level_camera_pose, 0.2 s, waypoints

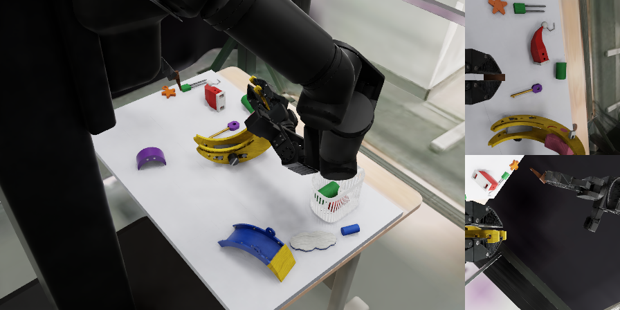R 63 679 989, -36 -12 92, 68 -71 17, 16. L -164 721 1102, 56 83 2, 36 -21 -91, 11. Camera 898, 0 68 73, 100 0 0
R516670497464488592568429517016 L459680525556583502536479409011

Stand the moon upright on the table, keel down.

R516670498464488593568429517029 L459680525556583502536479409000
